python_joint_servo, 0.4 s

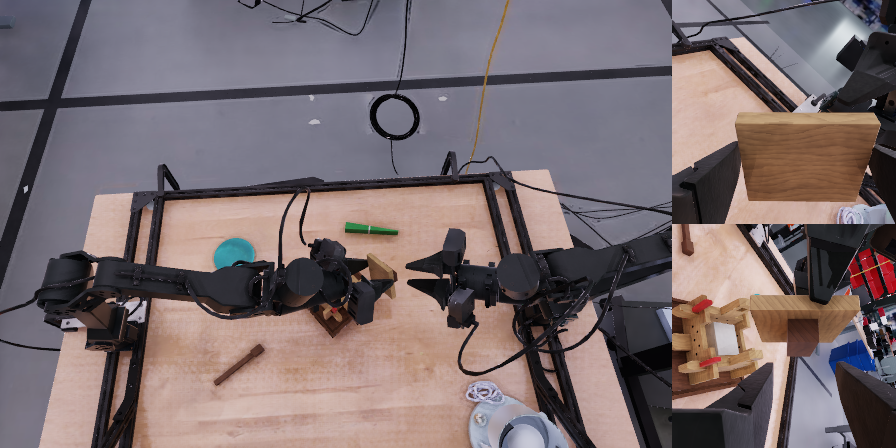R joints 9 51 38 -10 25 -52, 25 -149 258, 29 90 -33, 53 14 84, 31. L joints -2 104 79 3 -19 -43, 32 -81 257, 30 -89 -35, -72 -45 53, 69. Camera -231 -5 996, 44 -1 -90, -6 -100 -1
right.servo_j([0.155, 0.884, 0.662, -0.169, 0.436, -0.916])
right.gripper.move(0.031)
left.servo_j([-0.037, 1.813, 1.370, 0.057, -0.340, -0.749])
left.gripper.move(0.069)

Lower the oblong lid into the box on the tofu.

right.servo_j([0.109, 0.956, 0.664, -0.093, 0.395, -0.927])
right.gripper.move(0.032)
left.servo_j([-0.037, 1.811, 1.367, 0.059, -0.339, -0.749])
left.gripper.move(0.057)
